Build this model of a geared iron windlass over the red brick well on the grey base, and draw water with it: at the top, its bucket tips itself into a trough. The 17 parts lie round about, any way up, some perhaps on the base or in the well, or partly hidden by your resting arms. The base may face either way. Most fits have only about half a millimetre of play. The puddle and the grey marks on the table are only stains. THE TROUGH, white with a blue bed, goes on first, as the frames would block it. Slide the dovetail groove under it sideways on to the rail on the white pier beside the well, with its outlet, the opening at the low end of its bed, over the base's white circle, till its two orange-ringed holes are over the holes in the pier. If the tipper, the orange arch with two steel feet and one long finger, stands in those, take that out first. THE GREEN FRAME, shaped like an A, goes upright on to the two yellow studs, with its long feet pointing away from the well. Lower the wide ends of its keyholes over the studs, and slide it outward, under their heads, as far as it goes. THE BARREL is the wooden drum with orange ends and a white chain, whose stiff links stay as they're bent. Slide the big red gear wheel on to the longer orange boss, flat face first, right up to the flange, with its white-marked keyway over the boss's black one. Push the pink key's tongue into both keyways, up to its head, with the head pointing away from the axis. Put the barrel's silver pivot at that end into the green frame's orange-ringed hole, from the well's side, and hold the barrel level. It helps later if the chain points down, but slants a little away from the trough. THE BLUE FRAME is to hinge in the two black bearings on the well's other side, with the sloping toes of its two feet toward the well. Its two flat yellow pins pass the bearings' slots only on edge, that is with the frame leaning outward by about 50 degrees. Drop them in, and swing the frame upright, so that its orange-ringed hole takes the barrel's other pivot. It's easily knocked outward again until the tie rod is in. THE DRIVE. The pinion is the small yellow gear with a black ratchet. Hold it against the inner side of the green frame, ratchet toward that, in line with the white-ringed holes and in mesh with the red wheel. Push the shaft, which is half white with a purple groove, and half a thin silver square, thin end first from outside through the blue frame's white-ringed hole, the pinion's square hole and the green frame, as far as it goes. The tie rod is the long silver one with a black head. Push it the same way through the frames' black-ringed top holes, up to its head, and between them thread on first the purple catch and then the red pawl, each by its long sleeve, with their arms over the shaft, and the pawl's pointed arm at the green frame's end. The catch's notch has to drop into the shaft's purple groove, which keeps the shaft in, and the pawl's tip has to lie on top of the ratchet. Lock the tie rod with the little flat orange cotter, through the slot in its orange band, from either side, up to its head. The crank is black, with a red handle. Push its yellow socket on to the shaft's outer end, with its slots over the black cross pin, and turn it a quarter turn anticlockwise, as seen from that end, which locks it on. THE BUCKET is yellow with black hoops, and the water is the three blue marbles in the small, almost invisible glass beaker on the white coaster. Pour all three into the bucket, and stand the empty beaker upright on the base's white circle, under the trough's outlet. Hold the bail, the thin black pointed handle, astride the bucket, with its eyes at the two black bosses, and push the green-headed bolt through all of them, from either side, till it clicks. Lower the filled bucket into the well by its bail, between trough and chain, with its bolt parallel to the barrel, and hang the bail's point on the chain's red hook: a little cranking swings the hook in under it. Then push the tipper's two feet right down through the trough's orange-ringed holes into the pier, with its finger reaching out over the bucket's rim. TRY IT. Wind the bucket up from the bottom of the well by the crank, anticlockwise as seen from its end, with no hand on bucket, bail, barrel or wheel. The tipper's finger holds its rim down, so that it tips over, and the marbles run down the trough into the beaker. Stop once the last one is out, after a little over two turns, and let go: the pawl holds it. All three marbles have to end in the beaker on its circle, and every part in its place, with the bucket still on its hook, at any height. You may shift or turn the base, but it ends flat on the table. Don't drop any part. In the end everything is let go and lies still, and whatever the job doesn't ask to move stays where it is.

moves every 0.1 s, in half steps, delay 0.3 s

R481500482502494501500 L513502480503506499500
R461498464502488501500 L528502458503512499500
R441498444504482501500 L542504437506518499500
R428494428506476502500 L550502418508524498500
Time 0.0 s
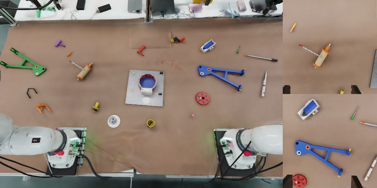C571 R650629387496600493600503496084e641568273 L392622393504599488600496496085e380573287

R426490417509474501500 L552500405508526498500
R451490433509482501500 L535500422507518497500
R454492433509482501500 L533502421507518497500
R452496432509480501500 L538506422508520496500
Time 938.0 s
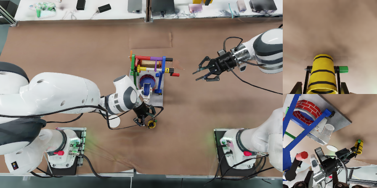C571 R565666328420555477547534419029e678575255 L510719274542576450575501566056e419578268

R493494550445548497500e432476500
R495492547451542498500e440482503
R497492544457536500500e449486504
R499492540464530500500e459490504
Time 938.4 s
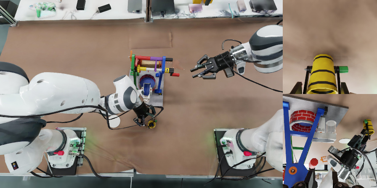C571 R562666333415551484515495401029e666569254 L510719274542576450575501566056e419578268

R502490537473524501500e469492503
R505488532482516502500e479496503
R507484529491510503500e488498499
R509482526498506503500
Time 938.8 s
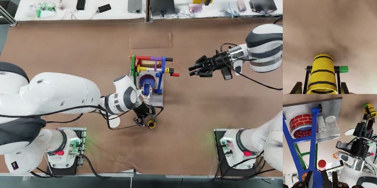C571 R560667336413549489497472404029e659567254 L510719274542576450575501566056e419578268

R509480523
R510480521
R510480521
R510480521
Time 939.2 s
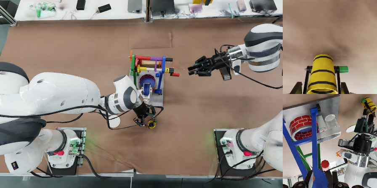C571 R559668337413548489493467406029e657567255 L510719274542576450575501566056e419578268

R510480521
R508482517
R505488511
R502496504
hold
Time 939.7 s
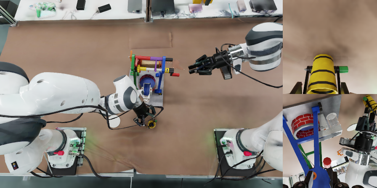C571 R560666339412547491492467406029e657567255 L510719274542576450575501566056e419578268

R499502497
R499502497
R499502497
hold
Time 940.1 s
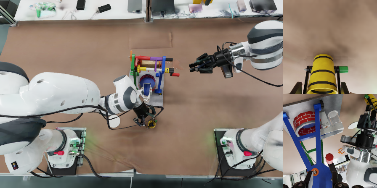C571 R560665340412547491492467406029e657567255 L510719274542576450575501566056e419578268

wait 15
R490510493498500499510 L500492500
R479516488498500499510 L498486499
R468522486500500500510 L493472493500508500490
R460524488 L487462487500516500490
R456526490 L478452478500528500490
R457528493 L470448473501538503490
